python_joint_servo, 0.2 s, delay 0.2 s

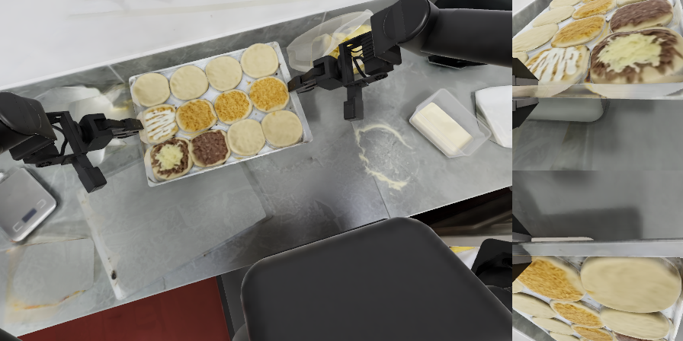R joints 77 -137 -45 -77 26 -34 -10, 524 -158 101, 26 69 -68, 0 70 71, 15. L joints 69 142 21 -67 -29 -38 35, 525 269 102, 27 -68 -68, 0 71 -71, 13. Camera 163 53 754, 25 -7 -97, -27 -96 0
right.servo_j([1.342, -2.393, -0.779, -1.346, 0.456, -0.596, -0.169])
right.gripper.move(0.015)
left.servo_j([1.196, 2.472, 0.367, -1.176, -0.503, -0.663, 0.602])
left.gripper.move(0.013)

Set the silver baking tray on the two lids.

right.servo_j([1.325, -2.379, -0.779, -1.357, 0.456, -0.607, -0.161])
right.gripper.move(0.025)
left.servo_j([1.174, 2.461, 0.362, -1.190, -0.506, -0.671, 0.598])
left.gripper.move(0.025)
